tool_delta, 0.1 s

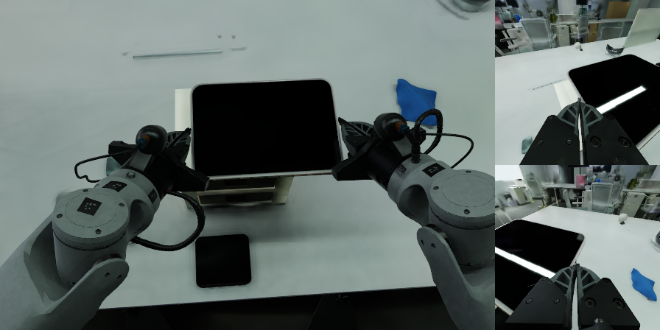R 165 625 327, -37 54 76, 90 0 44, 0. L -86 624 308, 31 53 79, 93 0 -37, 0. Camera 879, 2 93 38, 100 -2 0

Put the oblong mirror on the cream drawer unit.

R506451531509501500500 L491486508495501499500
